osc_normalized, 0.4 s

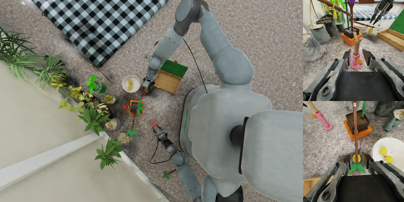R 364 -189 117, 18 54 -82, 95 -30 1, 32. L 250 89 129, 65 -62 -44, -68 -73 1, 36. Camera 286 -44 1251, 2 -6 -100, -99 -15 -1

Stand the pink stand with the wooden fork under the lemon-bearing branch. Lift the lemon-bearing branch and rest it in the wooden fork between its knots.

[0.018, 0.055, -0.073, 0.008, 0.001, -0.009, 0.35, 0.030, -0.033, -0.026, 0.000, 0.000, 0.000, 0.30]
